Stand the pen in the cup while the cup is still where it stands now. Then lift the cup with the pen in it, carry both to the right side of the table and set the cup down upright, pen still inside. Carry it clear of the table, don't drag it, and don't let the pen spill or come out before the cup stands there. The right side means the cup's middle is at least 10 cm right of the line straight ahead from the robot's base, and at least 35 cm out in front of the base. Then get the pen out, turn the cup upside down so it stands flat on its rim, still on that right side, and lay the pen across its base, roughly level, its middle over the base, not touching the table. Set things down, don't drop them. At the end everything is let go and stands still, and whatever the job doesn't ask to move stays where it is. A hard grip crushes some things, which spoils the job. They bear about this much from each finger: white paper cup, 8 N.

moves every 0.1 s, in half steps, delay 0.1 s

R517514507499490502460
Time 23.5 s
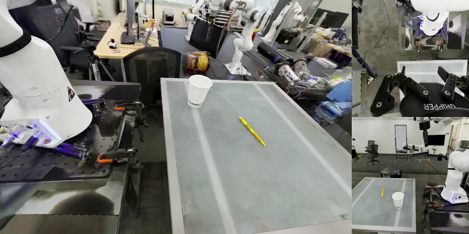C547 R485489305484597483496517599088e379441322

R533526514496478505460
R571556527495456509460
R603580539490438512467
R629600544487422517476
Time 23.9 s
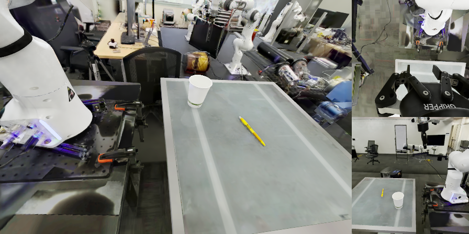C547 R490493308484597481484517597061e383439321

R644612549484414520486
R652616551485410523495
R654616551485408523500
R656612550486408521500
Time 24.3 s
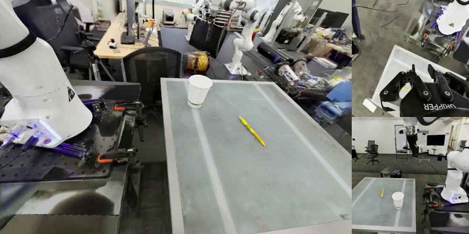C547 R508509316487594469445519581041e399432319

R658608551486408521500
R661604554486408521500
R663604556486408521500
R667604557486408521500
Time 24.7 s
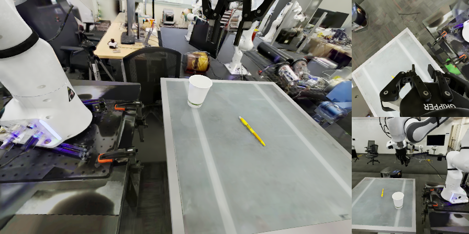C547 R526525323493591459416517551041e419428322

R666606559487408521500
R666610559488410519500
R666614559488414519500
R658616557489424516500
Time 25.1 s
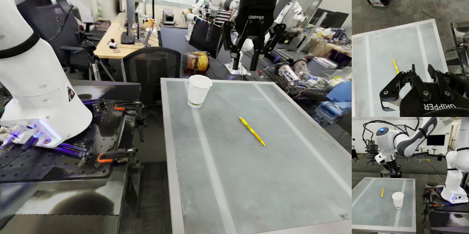C547 R550543332506588453400508501041e444430329

R651618555490436514500
R628610546493456508500
R610602538496474505500
R585576529499486502500
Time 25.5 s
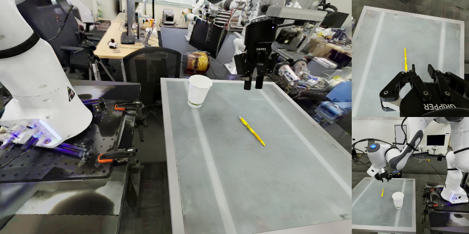C547 R567561339514587452404500472041e463439335

R569552522501492498500
R549526517499494496500
R535506510499494496500
R525496507
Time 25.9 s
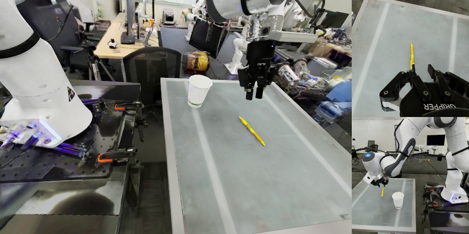C547 R575570342514587452405498469041e473445338

R521492506
R517492505
R517494505
R513496504
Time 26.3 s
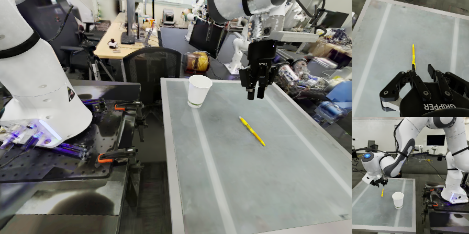C547 R576570342515587452405499468041e474446338

R510498503
R506500502
hold
hold
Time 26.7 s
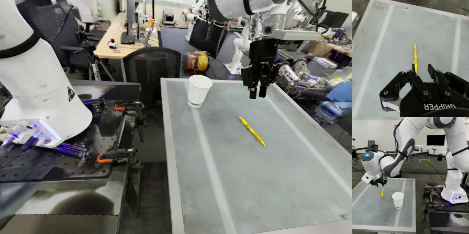C547 R577569343516586452406500467041e474446338

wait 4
R501518496
R502536492
R508572488500498500500
R511600483
R512612481
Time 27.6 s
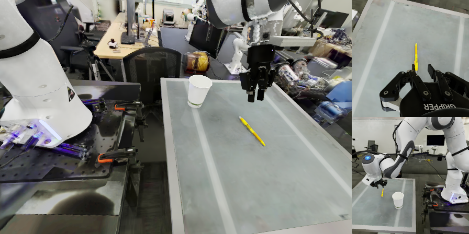C547 R578574342517587453406499465041e476448339

R511614483501502498500
R512596489
R510576493
R509552497501506496500
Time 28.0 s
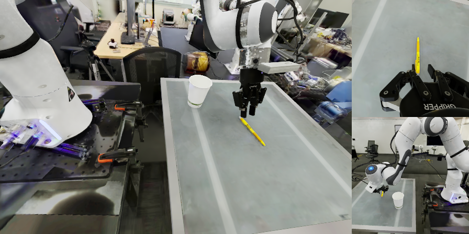C547 R578589340517587453407498463041e483455340

R509536498501506496500
R509520497502506494500
R507512496502506494500
R506506495500506494500
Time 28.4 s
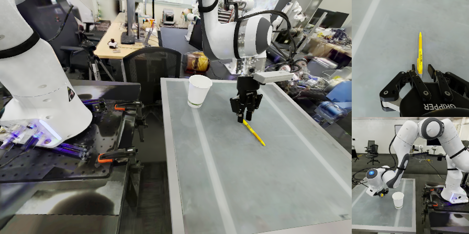C547 R579597341516587454407498463041e487459341

R504502495499506496500
R504500495499506496500
R502500494499506496500
R502500494499506496460
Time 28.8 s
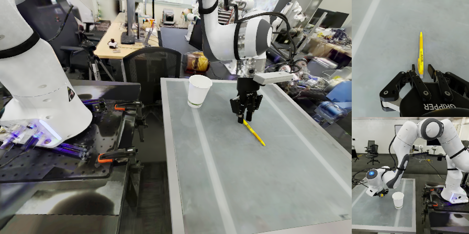C547 R579598341517587454407498463041e487460341

R500500494499506496460
R499500496501504498462
R501500498501502498472
R500500500501502498481
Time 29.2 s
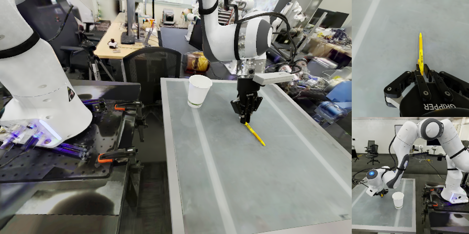C547 R579598340517587453406499465017e487460341

R500500500500500500486
R499478502500500500486
R499454502500500500486
R493406504502498501490
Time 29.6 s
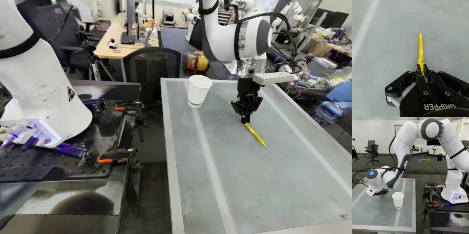C547 R579598340517587453406500466014e487460341

R484360506503498503490
R443334525514498510490
R398328543526498518490
R351348560537496523490
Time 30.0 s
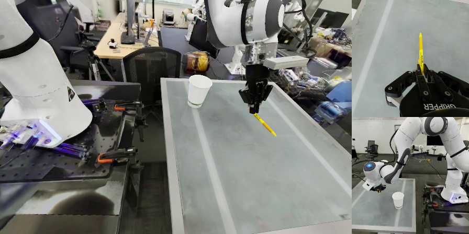C547 R582583343519588457406504466014e481453339

R323368569544494528490
R306386572548492529490
R301396573548490527490
R306400570547490526490
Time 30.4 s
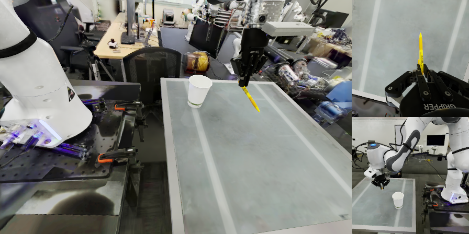C547 R564564356510597479406503467014e463438333

R313404568545490524490
R334414560540490520490
R354426551535490516490
R384444535528490512490
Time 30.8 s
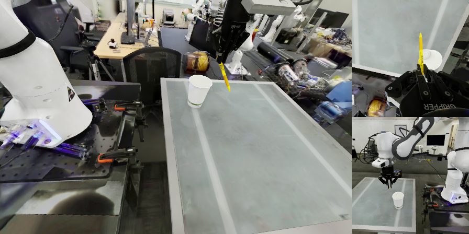C547 R545553367501600500406501466014e445431331

R407460525520490510490
R433476516512490508490
R451488511508492507490
R460492509507492506490
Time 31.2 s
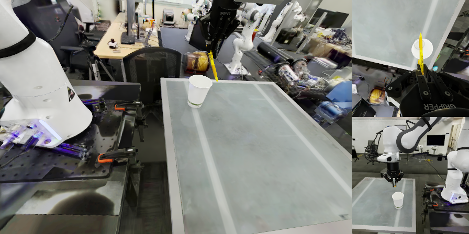C547 R534546371497599511406501465014e434428329

R467494507505492506490
R467494507505492506490
R469492507505492506490
R473492507503492503490
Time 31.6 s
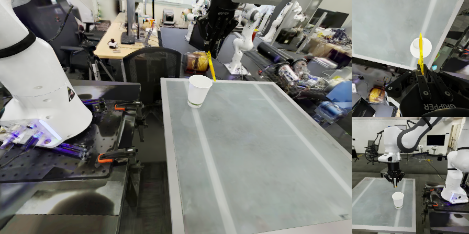C547 R532546371496599512407500464014e433428329

R482492503
R489494501
R496498499
hold
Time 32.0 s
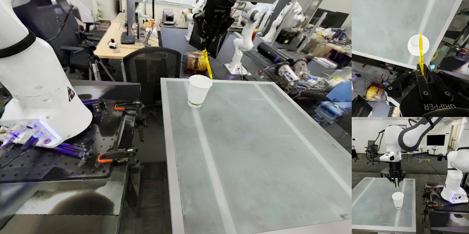C547 R529545372495599513408500461014e430428329

R502504499
R504504499
R504502499
R504502499
R504502499
R504502499
R504502501
R504502501
R503502503
R503502503
R503502503
R504502501
R504502501
R504502501
R506500502
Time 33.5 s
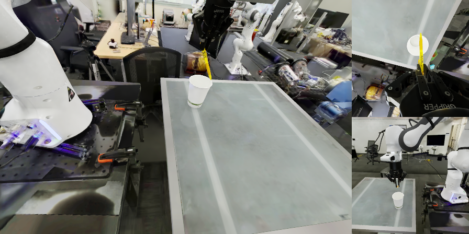C547 R529545372494599513408500462014e430428329

R506498502
R506498502
R504498501
hold
hold
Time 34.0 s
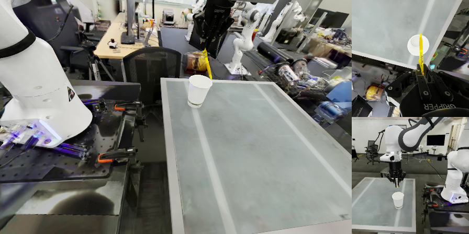C547 R529545372494599513408500462014e430428329

hold
R500498500510500503490
R501494498519502508490
R501486496537500515490
R498478491551500523490
R499472489562498529490
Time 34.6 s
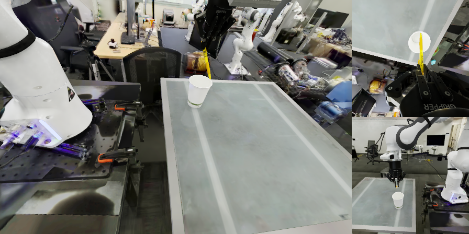C547 R529544373491597524407501463014e432428328

R501468490568498530490
R502476494563498527490
R502486499556496523490
R501512502539496518490
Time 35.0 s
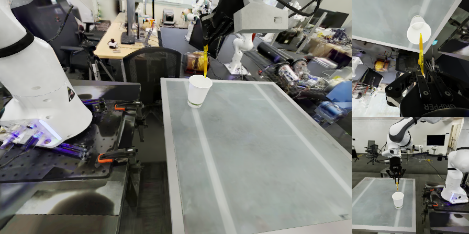C547 R529541371481584551407500464014e436428326

R498534506526494512490
R496548507514494508490
R494554507508494507490
R497570503505496504490
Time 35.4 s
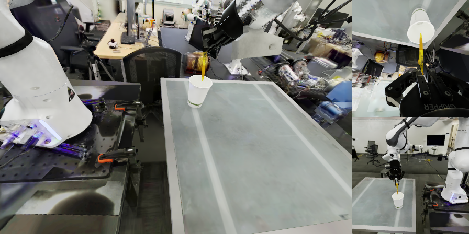C547 R530546370475573563407500463014e447431325

R500584500
R503596497
R501604496
R499590498
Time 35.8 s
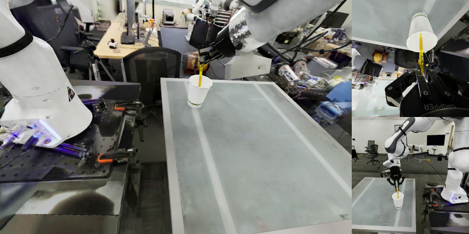C547 R530558370474572564407500462014e455433325

R498574499
R499554504
R503538505
R502522507
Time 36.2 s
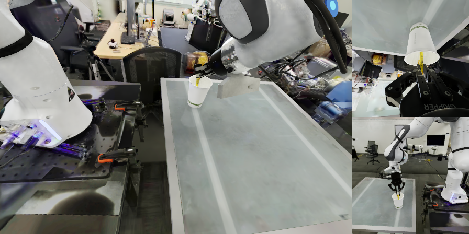C547 R530569369473571565407499462014e462437326

R502510507
R500504506
R500500506
R500500506
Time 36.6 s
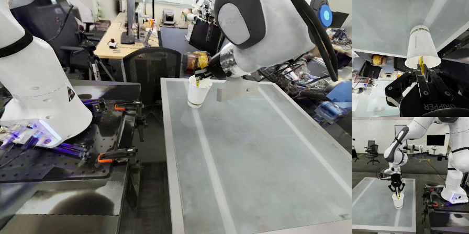C547 R530571369473571565407499462014e464438326

R498500506
R499500504500500500514
R498500501500500500512
R498500499500500500512
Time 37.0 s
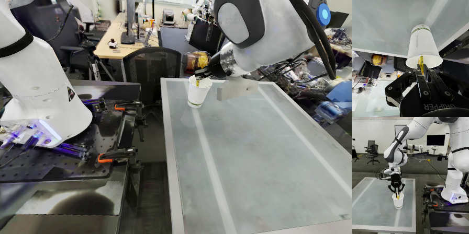C547 R530571370473572564408500462014e464438326

hold
R501480490
R503462482
R504436478489500495540
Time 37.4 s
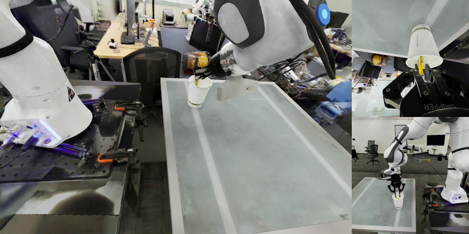C547 R530571370473572564408500462026e463438326

R502412478476500491540
R490416491453500484540
R481430509432502476540
R465448527419502470540
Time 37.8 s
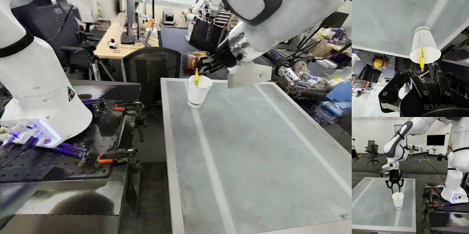C547 R534563368478581555408501461052e456434327

R456460535414504466531
R457472531415504464523
R462480522415506463514
R470496518416506461505
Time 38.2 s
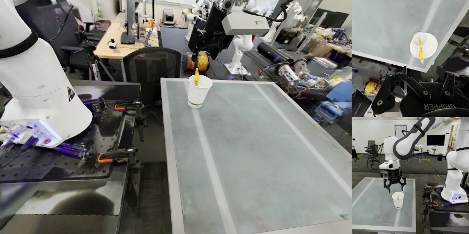C547 R530557375492598515409499459085e441430331

R478508519418508461500
R483518522418508459500
R485524523418508461500
R494526527415510463500
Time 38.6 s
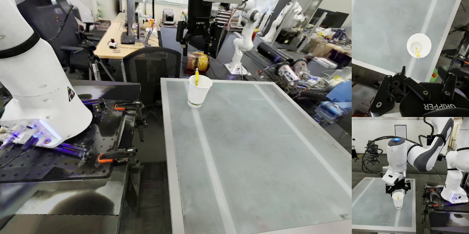C547 R524558380512596473409499458088e439430336

R504526535416510461500
R516542530416506459500
R524560524417502457500
R531594501421496456500
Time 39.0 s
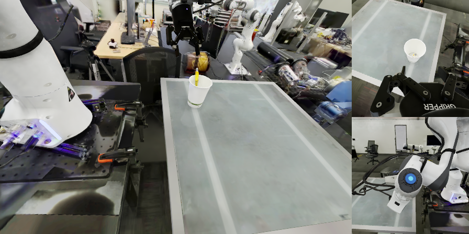C547 R520560384526576441409498458088e449434345

R538620484426490455500
R542622471437488459500
R544610465447488461500
R541576473462490468500
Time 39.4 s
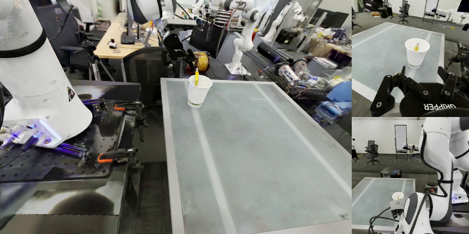C547 R520579382543542420413496451088e466454367

R541542483473494471500
R537508494484496477500
R533486501491498481500
R530476503495500482500
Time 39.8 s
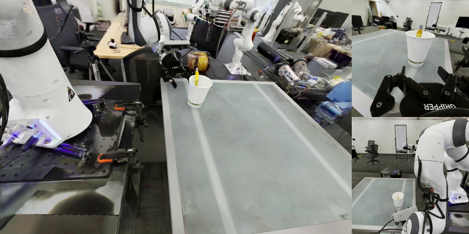C547 R522590379549528417415495448088e471468376

R527474502496500484500
R523476499496500484500
R522478496496500486500
R518484497497498489500
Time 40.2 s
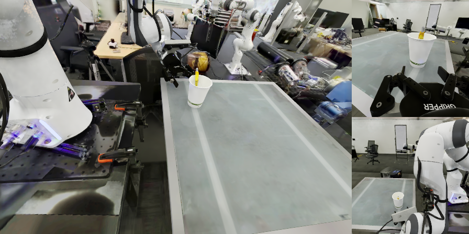C547 R523589380549526417414496448088e471468376

R511492499498498491500
R504498499
hold
hold
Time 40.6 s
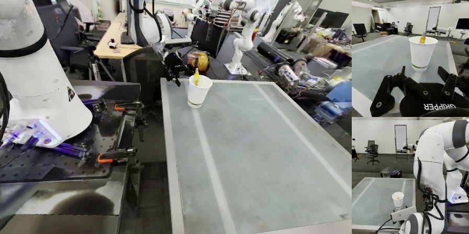C547 R525586379551523417415500448088e471469377

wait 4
R509502482501504502500
R518502466501508502500
R527504445501514502500
R532506434501516502500
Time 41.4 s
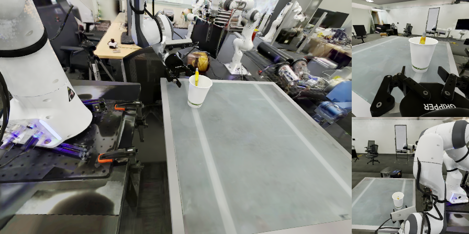C547 R527586377550521416414501449088e471469376

R529508429503518503500
R527512431505518506500
R518514445507516506500
R511514455507514506500
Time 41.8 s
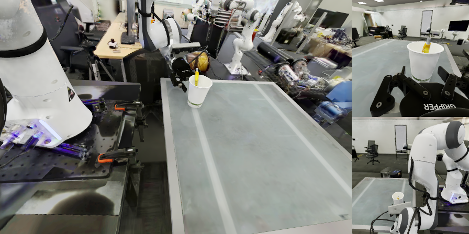C547 R532585367543519412410501456088e474469373

R503514468507510506500
R499514475506510508500
R496514484508508509500
R493514490508506509500
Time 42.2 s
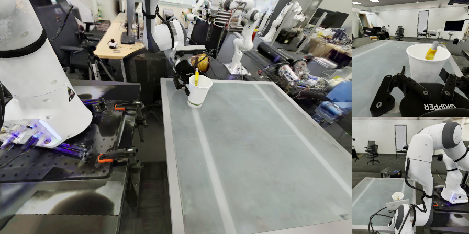C547 R534585362540518410408502460088e476469371

R492514493508504509500
R490514497508504509500
R490514497508504509500
R490514497506504508500
